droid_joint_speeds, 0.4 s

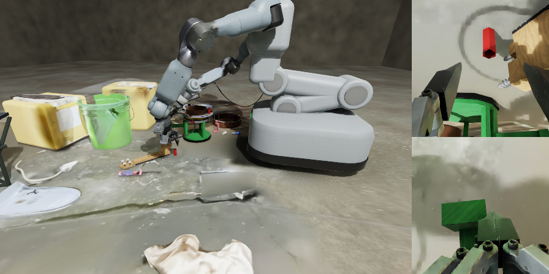R joints -24 71 -41 70 70 -28 33, 598 -9 128, 58 20 -79, 32 -95 0, 0. L joints -8 -48 104 -56 130 19 -36, 461 259 84, 1 -50 -87, 100 2 0, 59. Camera 43 1275 603, 20 -89 -40, -98 -22 0

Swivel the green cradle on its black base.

[0.03, 0.11, -0.17, 0.03, 0.00, 0.02, 0.02, 1.00, 0.00, 0.00, 0.00, 0.00, 0.00, 0.00, 0.00, 0.41]
